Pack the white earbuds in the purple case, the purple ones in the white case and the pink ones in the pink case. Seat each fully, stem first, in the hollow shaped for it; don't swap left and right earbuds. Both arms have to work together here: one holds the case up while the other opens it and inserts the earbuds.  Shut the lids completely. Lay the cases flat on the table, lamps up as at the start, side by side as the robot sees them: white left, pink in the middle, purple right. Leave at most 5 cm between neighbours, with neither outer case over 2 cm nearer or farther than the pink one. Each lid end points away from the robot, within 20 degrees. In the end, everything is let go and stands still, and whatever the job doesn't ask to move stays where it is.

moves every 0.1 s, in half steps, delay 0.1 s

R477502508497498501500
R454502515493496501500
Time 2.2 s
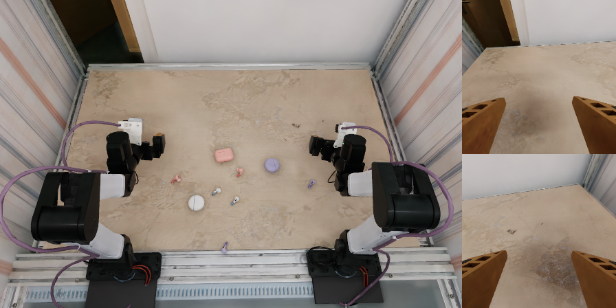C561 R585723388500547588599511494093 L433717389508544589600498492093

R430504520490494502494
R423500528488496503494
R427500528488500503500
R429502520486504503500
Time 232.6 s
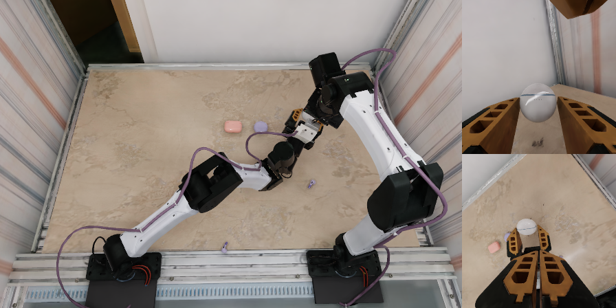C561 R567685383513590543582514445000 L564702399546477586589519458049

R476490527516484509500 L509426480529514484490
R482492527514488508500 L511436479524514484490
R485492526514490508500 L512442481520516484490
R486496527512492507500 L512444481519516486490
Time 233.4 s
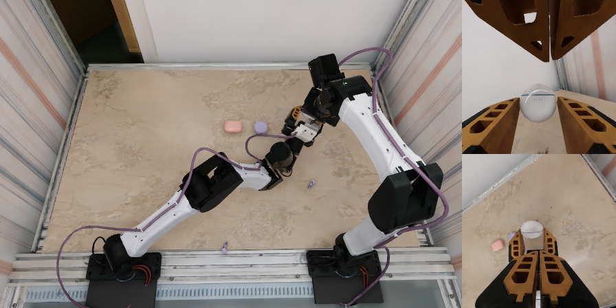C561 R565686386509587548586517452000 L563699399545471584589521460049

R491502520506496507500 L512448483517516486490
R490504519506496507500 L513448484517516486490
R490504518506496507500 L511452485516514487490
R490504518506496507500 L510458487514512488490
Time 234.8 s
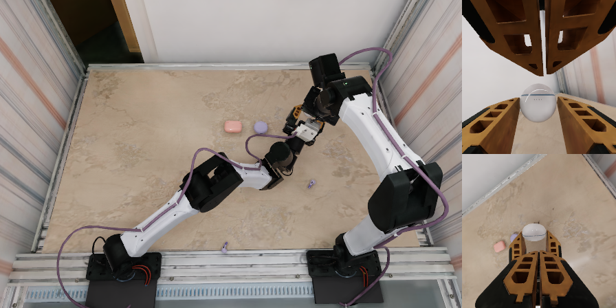C561 R565686388508587549586519453000 L564696398546468583589520459049

R493502510503496503500 L508466486510510491490
R493502510503496503500 L508466486510510491490
R493502510 L508466486510510491490
R493502510 L507466488510512491490
R493502510 L507466488510512491490
R493502510 L507468488510510491490
R494504508 L507470490510508491490
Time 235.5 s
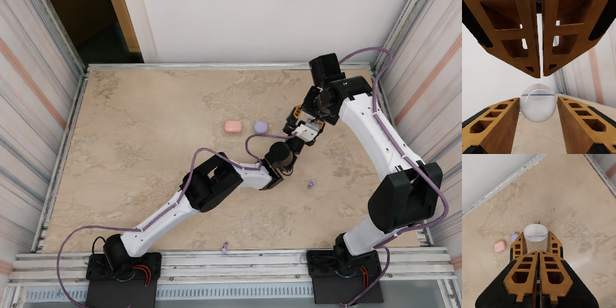C561 R564686388507587550586519454000 L564696398547467582588520458049

R497504507 L504472491508508492490
R498502504 L506472492508508492490
L506474492508508492490
L506474492508508492490
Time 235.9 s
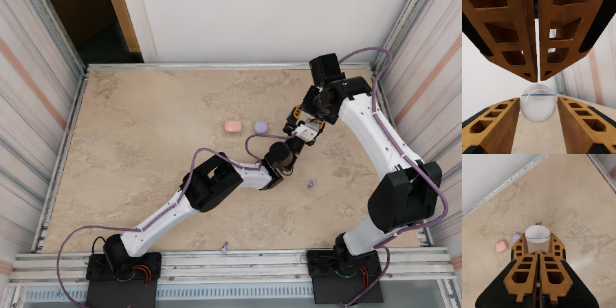C561 R564687389506586550587521454000 L564695398547466582588520458049

L506474492508508492490
R499504506499498502500 L505480493507506494490
R501510509498496504500 L502486494504504495490
R500514511498494506500 L501494498501502498490
R498510510498496504500 L501496498
R496510509498494504500 L501496498
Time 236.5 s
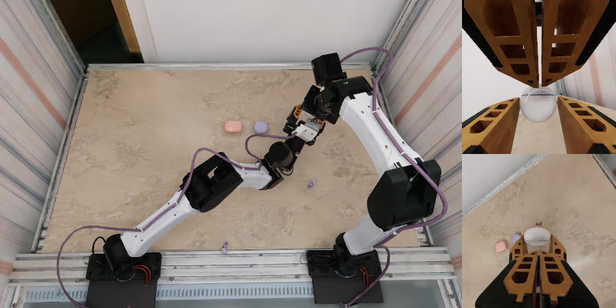C561 R564688390504587549587521455000 L564695398547466581588520457049

R495510511498494504500 L501496498
R496508509500494504500 L501496498
R498504506 L501496498
R495502502 L501496498
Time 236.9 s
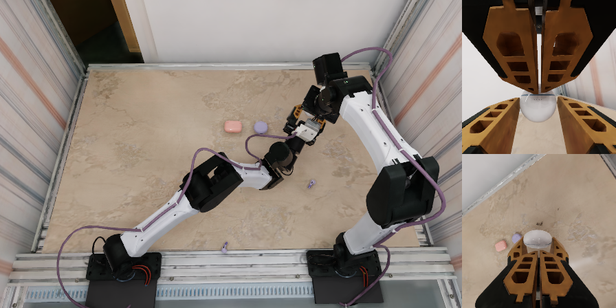C561 R564690391502587549587522457000 L564695398547466581588520457049

R496500500 L501496498
R497498501 L501496498
L501496498
hold
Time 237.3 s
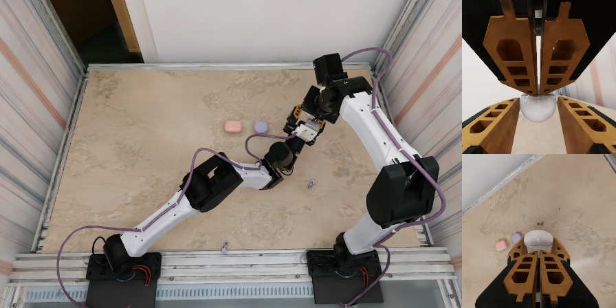C561 R564690391501587549588523458000 L564695398547466581588520457049

hold
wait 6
R502500510501502498500
R507504518502504496500
R508506523
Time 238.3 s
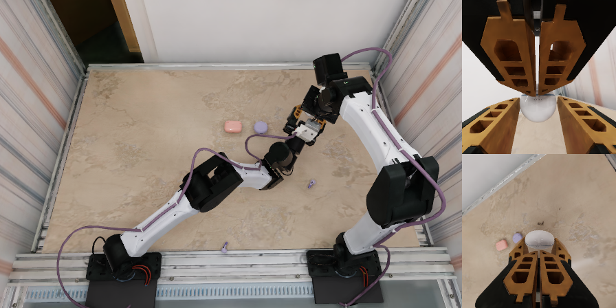C561 R564691392500587549588523458000 L564695397548465581588520457049

R509506524
R509496524
R509490524 L500496500
R511488524505502498500 L501494498
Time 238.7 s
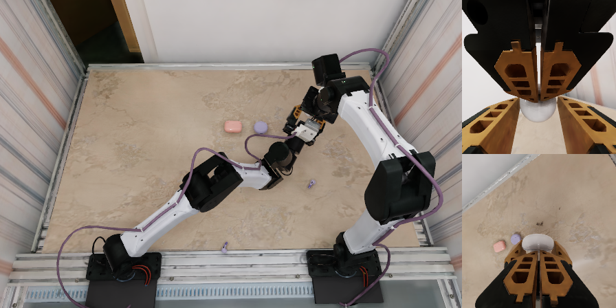C561 R564693393501588547588522457000 L564695398547466581588520457049

R513488525505504498500 L502494496
R515488526506504496500 L504494495
R518486525504504495500 L505494493
R518488525504504495500 L506492492
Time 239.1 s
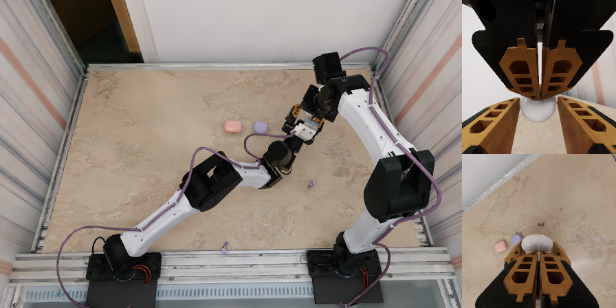C561 R564693394500588547588523458000 L563696399547466581588520457049

R518488523504504495500 L507492490
R516492520502504494500 L507492488
R513494516 L509490489
R510492517 L509492489
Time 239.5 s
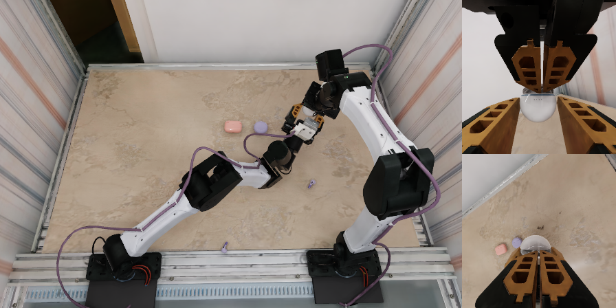C561 R566692396500588548587523457000 L563696399547466582588520458049

R509488515 L509492489
R509488515 L508492491
R510486513 L508492491
R511488511 L509492489
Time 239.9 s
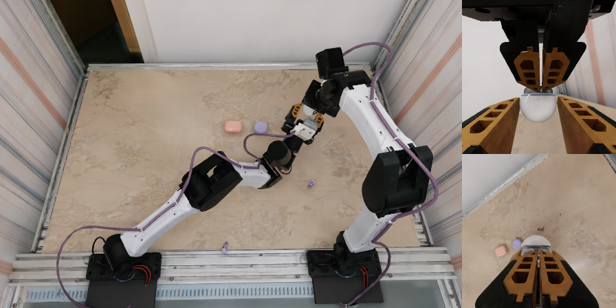C561 R566692398501587549588523458000 L563696399547466581588520458049

R511488511 L509492489
R510486507 L508492491
R509482504 L509494489
R509474495 L509492489
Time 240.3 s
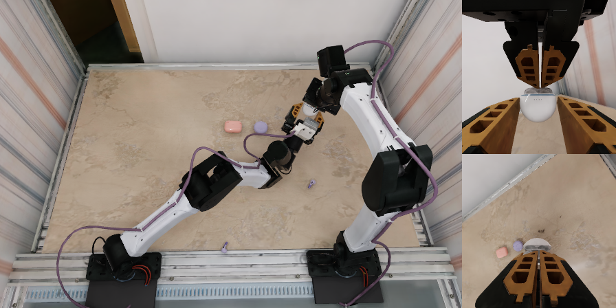C561 R567690399501587550587524458000 L563696399547466581588520458049

R510466487 L509492489
R509474484495502496500 L509494489
R511482485495502496500 L509494489
R511490485495502496500 L509494489
